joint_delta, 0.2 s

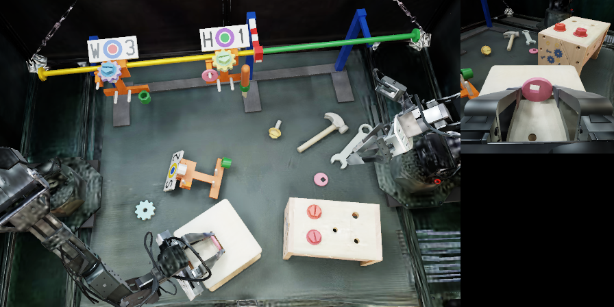R joints 5 -62 52 1 48 60, -29 -241 261, -8 77 -63, -56 49 67, 64. L joints -51 18 29 85 71 -135, -174 64 133, 46 -84 -28, -88 -48 2, 37. Camera -309 23 1003, 37 -1 -93, -6 -100 -2

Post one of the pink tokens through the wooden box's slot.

L505492492484499521463
